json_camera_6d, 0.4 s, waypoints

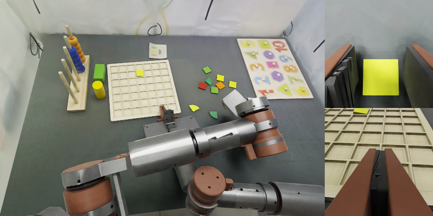R 1 10 601, -26 -64 73, 97 -18 19, 0. L 261 42 622, 35 16 92, 56 76 -34, 31. Camera 564, 9 -46 -88
{"right": {"position": [0.001, 0.010, 0.601], "rotation": [-0.010, -0.750, -0.661, 0.965, -0.180, 0.190], "gripper": 0.000}, "left": {"position": [0.261, 0.042, 0.622], "rotation": [0.756, -0.631, -0.176, 0.555, 0.760, -0.338], "gripper": 0.031}}

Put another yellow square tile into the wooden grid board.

{"right": {"position": [0.002, 0.012, 0.603], "rotation": [-0.017, -0.758, -0.652, 0.966, -0.182, 0.186], "gripper": 0.000}, "left": {"position": [0.261, 0.040, 0.622], "rotation": [0.757, -0.629, -0.178, 0.555, 0.763, -0.332], "gripper": 0.019}}
